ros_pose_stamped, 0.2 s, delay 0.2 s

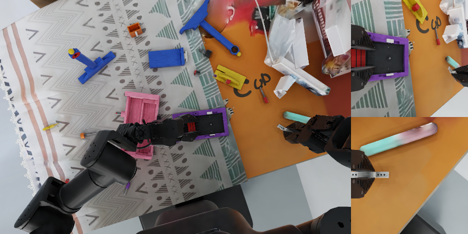R 104 -404 52, -1 -1 -100, -63 77 0, 10. L 214 -111 27, -13 -70 -71, -98 18 0, 31. Camera 271 -55 808, -1 -1 -100, -31 -95 1
right_pose: {position: {x: 0.1039, y: -0.4040, z: 0.0523}, orientation: {x: 0.337, y: -0.942, z: 0.005, w: 0.006}}
right_gripper: {position: 0.0102}
left_pose: {position: {x: 0.2144, y: -0.1115, z: 0.0274}, orientation: {x: 0.589, y: -0.711, z: 0.246, w: 0.294}}
left_gripper: {position: 0.0314}

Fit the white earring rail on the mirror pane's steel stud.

right_pose: {position: {x: 0.1331, y: -0.3411, z: 0.0501}, orientation: {x: 0.423, y: -0.906, z: 0.003, w: -0.001}}
right_gripper: {position: 0.0000}
left_pose: {position: {x: 0.2146, y: -0.1115, z: 0.0273}, orientation: {x: 0.590, y: -0.711, z: 0.246, w: 0.294}}
left_gripper: {position: 0.0000}
